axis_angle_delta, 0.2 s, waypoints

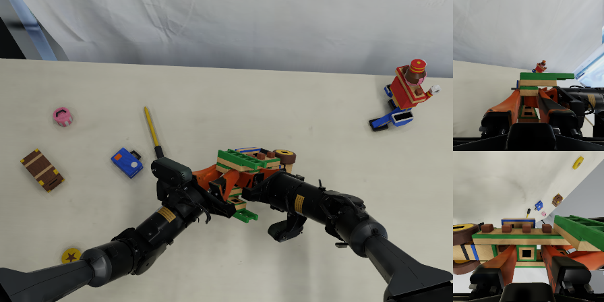R 350 -69 169, 51 72 -47, -44 68 58, 45. L 336 -24 215, 75 -64 -18, -51 -73 46, 31. Camera -17 -42 989, 46 2 -89, 4 -100 0

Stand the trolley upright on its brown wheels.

right position: -0.8 -1.6 0.7; rotation: 0.03 0.50 -0.86 1.1; gripper: 4.6
left position: 0.0 -0.6 1.2; rotation: 0.67 0.58 -0.47 3.3; gripper: 0.0
